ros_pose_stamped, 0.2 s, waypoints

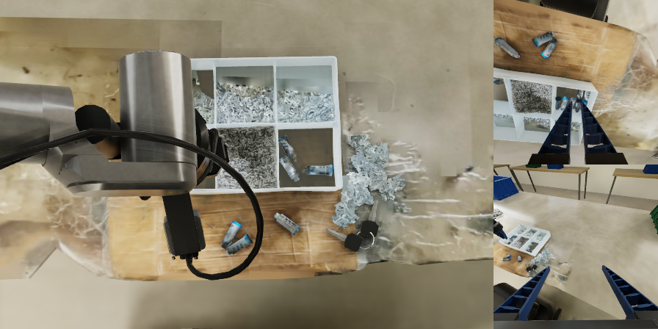R 241 -413 239, 75 31 -59, 39 -92 0, 101. L 314 90 62, 0 2 -100, -23 97 2, 15. Camera 190 -2 893, 15 0 -99, 2 -100 0
right_pose: {position: {x: 0.2412, y: -0.4130, z: 0.2391}, orientation: {x: -0.873, y: -0.177, z: -0.445, w: 0.090}}
right_gripper: {position: 0.1010}
left_pose: {position: {x: 0.3139, y: 0.0901, z: 0.0624}, orientation: {x: -0.116, y: 0.993, z: 0.012, w: 0.001}}
left_gripper: {position: 0.0151}

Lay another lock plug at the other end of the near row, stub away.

left_pose: {position: {x: 0.3162, y: 0.0885, z: 0.0686}, orientation: {x: -0.118, y: 0.993, z: 0.000, w: 0.000}}
left_gripper: {position: 0.0145}
